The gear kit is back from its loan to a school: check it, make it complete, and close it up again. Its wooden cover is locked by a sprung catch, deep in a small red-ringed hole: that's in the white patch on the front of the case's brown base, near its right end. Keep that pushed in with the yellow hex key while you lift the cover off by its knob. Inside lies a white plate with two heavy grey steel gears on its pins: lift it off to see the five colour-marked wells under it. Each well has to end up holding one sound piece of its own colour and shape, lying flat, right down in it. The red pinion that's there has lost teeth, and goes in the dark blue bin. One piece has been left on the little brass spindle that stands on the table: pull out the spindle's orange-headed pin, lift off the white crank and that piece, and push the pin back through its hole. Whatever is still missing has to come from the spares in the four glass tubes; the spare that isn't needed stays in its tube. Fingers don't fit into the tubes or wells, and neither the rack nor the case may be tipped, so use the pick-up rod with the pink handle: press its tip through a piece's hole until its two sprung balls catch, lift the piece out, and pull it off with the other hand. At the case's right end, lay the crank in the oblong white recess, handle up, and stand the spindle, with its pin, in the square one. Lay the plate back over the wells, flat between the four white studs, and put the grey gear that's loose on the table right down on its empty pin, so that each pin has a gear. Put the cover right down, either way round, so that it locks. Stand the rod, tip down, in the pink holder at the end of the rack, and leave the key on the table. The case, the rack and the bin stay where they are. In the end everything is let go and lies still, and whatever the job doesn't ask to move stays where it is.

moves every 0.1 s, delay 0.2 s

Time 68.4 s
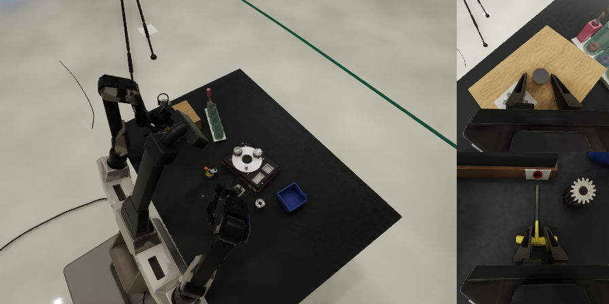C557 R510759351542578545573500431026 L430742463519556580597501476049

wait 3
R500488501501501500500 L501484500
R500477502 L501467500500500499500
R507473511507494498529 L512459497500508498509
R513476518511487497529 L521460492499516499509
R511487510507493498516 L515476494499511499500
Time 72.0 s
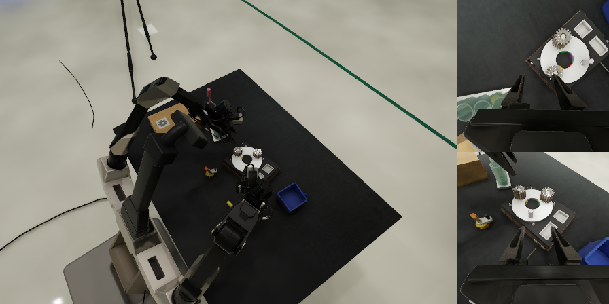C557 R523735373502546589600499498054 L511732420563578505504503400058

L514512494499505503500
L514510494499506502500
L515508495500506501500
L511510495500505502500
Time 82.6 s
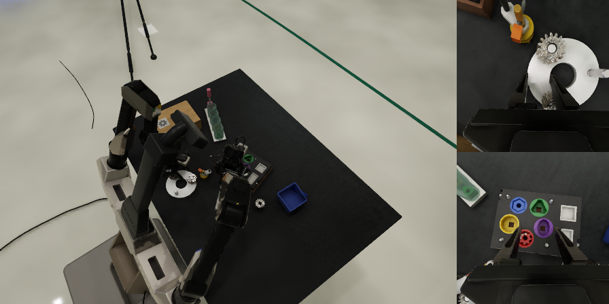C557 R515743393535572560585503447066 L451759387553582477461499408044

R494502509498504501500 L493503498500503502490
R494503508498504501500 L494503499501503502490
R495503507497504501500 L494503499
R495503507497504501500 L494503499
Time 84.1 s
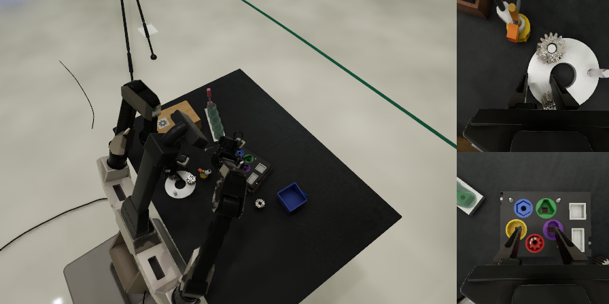C557 R512745398540576551578501437066 L450759386552582476459499409044

L497502501
L498502501
L497502501
L497502501
R500508500 L497502501500500501515
R501516500500499500500 L498502501500500501515
R501522499 L498502500500500501512
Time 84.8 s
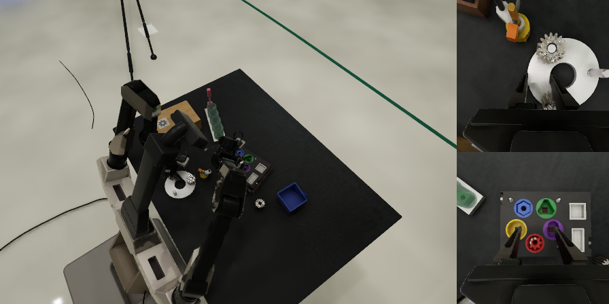C557 R512745398540576551578501437066 L450759386552582475458499409045

R501523498 L503499500
R500515499499499500460 L504483500
R500507499499499500460 L504468500
R499502500500499500460 L507459500499499496500
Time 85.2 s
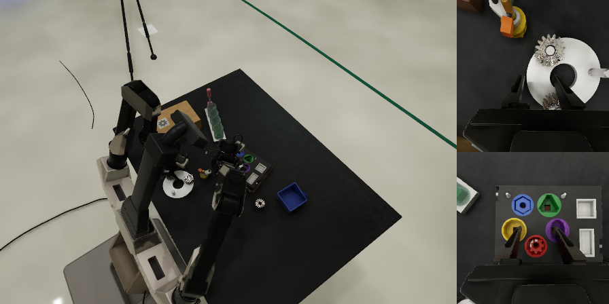C557 R512751398540576551578501438060 L448760386549584475457499410058

R499502500500499500460 L516463513497495491500
R499502500500499501460 L519473527496492490500
R499502500 L517480538498490491500
R499502501 L513485528499492493500
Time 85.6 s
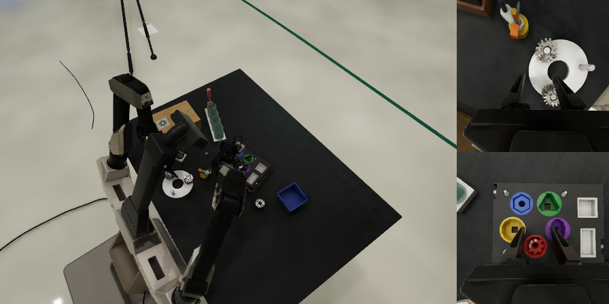C557 R512751398540576551578500438053 L447751388548584476457499410058

R503501502500501501490 L514483528500492492500
R506501502 L516481533499492491500
R508502502500503500490 L518479539499490490500
R508502502500503500490 L515482530500492492500
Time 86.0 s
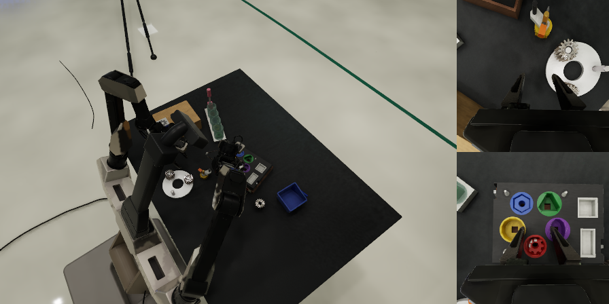C557 R512751398539576551579501438053 L449748399553582479464500407058

R511502502501503500490 L515482531501492492500
R514502503501504499490 L516481535500492491500
R517502503501505499490 L517479542501490490500
R516503502501505499490 L514482531502493492500
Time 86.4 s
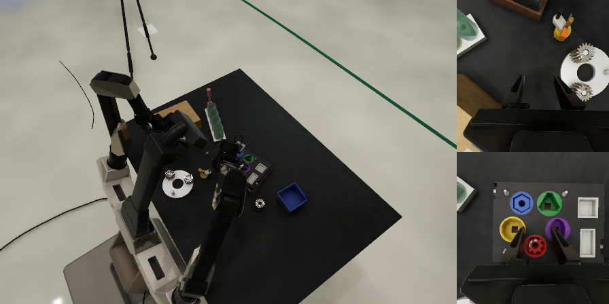C557 R512751398538577550579501438053 L451745410558579482472499404058

R500500500500500500490 L500500500500500500500
R500500500500500500490 L500500500500500500500
L504496503
L509491507501498496500
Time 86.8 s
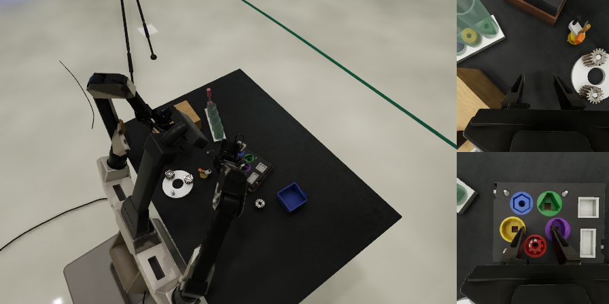C557 R513751399538577551579502438053 L451744416560579485477499403058

L509491505501499495500
L509491505501499495500
L509491504501499495500
L509490504501499495500
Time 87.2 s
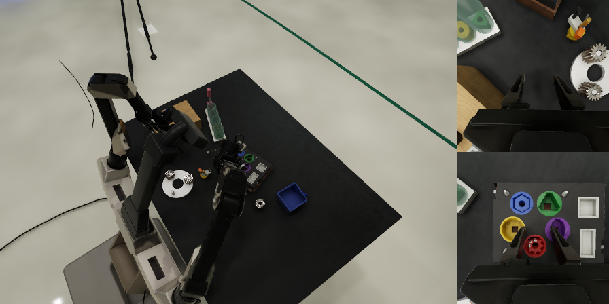C557 R513751399538577551579502438053 L450745416558580485477498403058

L507493503501499496500
L505495502
L502497501
L501498500
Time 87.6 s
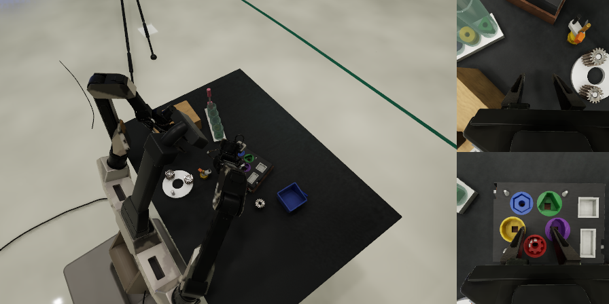C557 R513751399538577551579502438053 L452744417561578486477500403058

hold
hold
hold
R501500500500500500514
R501500500500500500512
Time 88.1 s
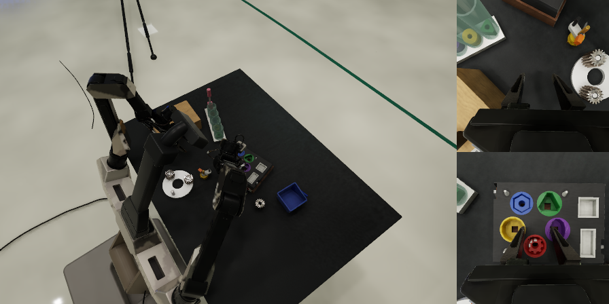C557 R513751399538577551579502438053 L452743417562578486478500403058

R500500500500500500510
R498498500
R498498500
hold
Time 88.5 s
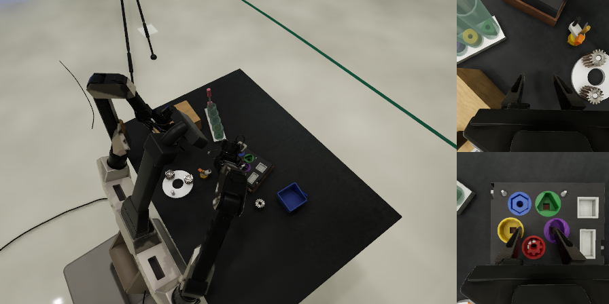C557 R514752398539577550578502438064 L452743417562577486478500403058

L515499497500498498460
L529497493500497496460
L537498488499498495464
L522502490498499498483
R499489500 L522502490498498498495
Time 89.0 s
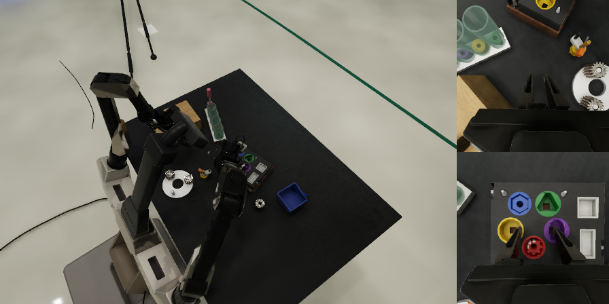C557 R514752398539577550578502438064 L460741417566574490482503402018

R499479500 L530500491499497496500
R501470502 L538498488499497494500
R503478502 L522503491
R506488496504497498491 L522503490499499498500
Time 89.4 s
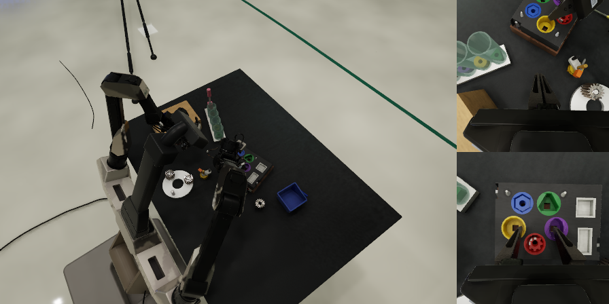C557 R512748398537578550579501439064 L471740415571570493487502401005

R508496488505493497491 L530501491499497497500
R509498483505492497494 L538499489499496495500
R510495488504496498500 L523502491499498497500
R508494489504496498500 L522505490499499497500
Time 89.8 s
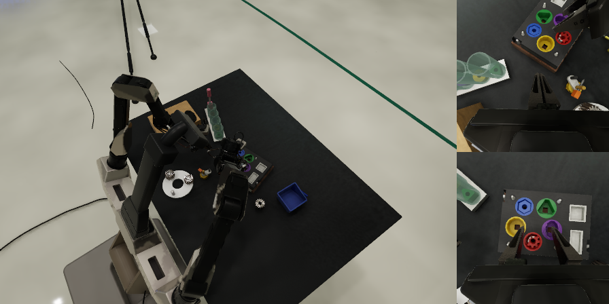C557 R513744397535574557583503445056 L482739412575565496492503400005

R508495488505493498500 L529505490499497497500
R510495484505492498500 L537505488499496496500
R509495489504496498500 L523506490499498498500
R508494489504496498500 L522509491499498497500
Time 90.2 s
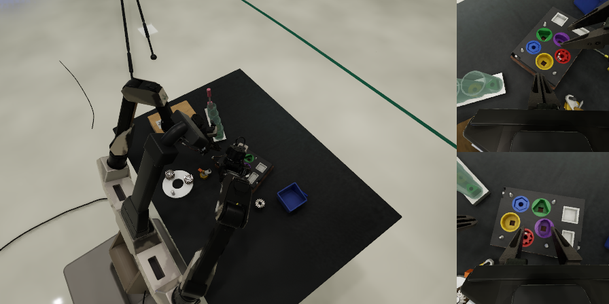C557 R516742393531570565589504454055 L493739410580561499497502400005

R507495488505493498500 L529510491500497496500
R510495484505493497500 L536512488500496495500
R508495489504496498500 L521512490
R509495486505494498500 L507510493
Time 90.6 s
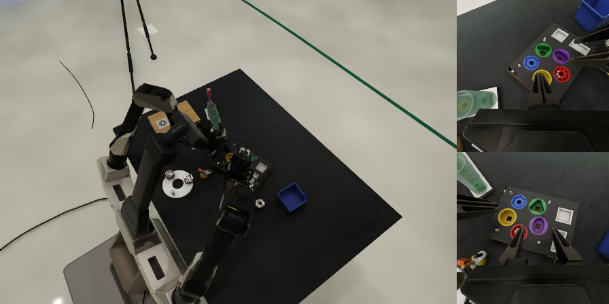C557 R518741389526565572593504463055 L504740408583555504503502400005

R510493482507489496500 L500505497
R511496484504494497500 L499502498
R510494486505495498500 L499501498
R508494487506492498500 L500501498
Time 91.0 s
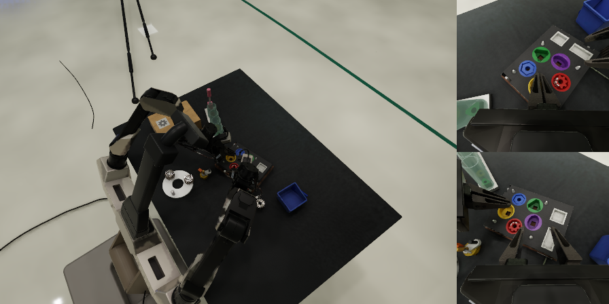C557 R521739383519558579597503474055 L508742406584554504504502400005

R511496484504494497500 L500501498
R507497491503497498500
R505497493503498498500
R504498492502496498500
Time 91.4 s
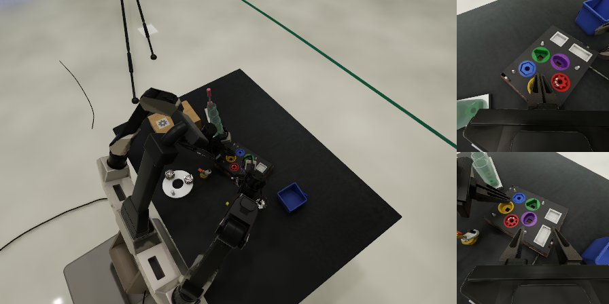C557 R523737379512552585599502484055 L508742406584554504504502400005

R506498491502496498500
R506497492503497499500
R505498492503497499500
R505498492502497498500
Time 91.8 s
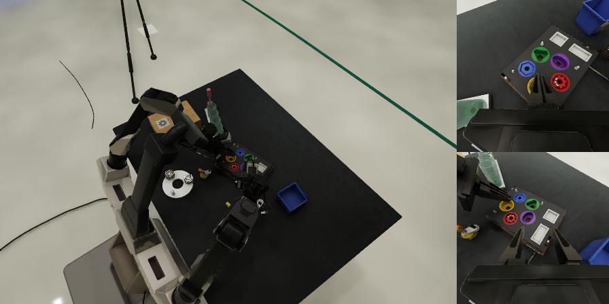C557 R524736377508548587600501490055 L508742405584554504504502400005

R504499494
R503499497
hold
hold
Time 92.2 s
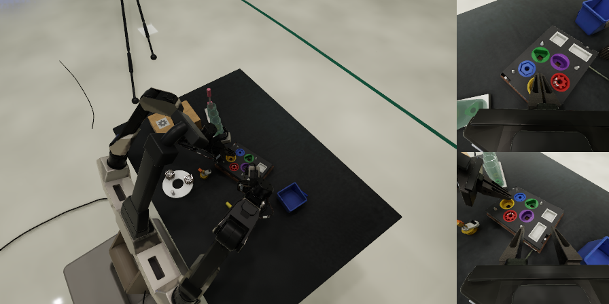C557 R525736375506546588600500494055 L508742405584554504504502400005

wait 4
L495509499499501502500
L490518498498502505500
L491522499498501505500
L495521501
L497519502501500501500
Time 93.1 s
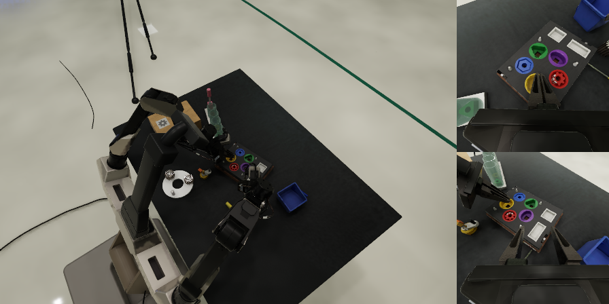C557 R526736374506546589600500494055 L506745404583556501502500400005

L498519502
L503513502
L507507503
L506504502
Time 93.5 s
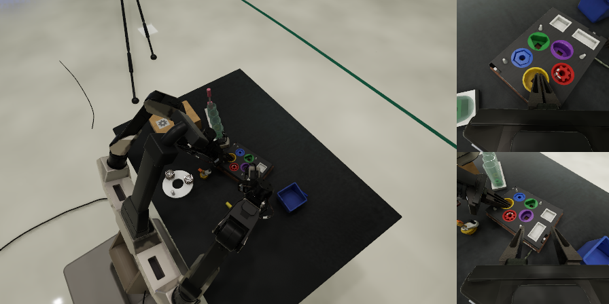C557 R526736374506546589600500494055 L506751404582557501502499400005

L507501501
L508500501
L509500500
L511500500
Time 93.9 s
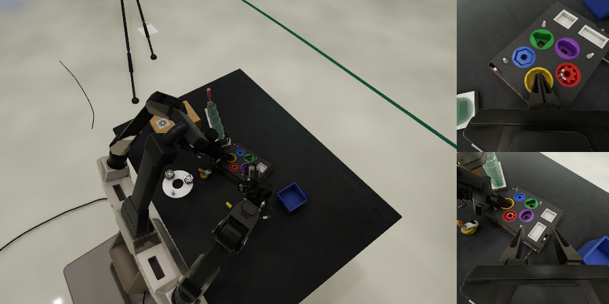C557 R526736374506546589600499494055 L507753405581559502503500400004

L511500501
L511500501
L508500501
L506500501
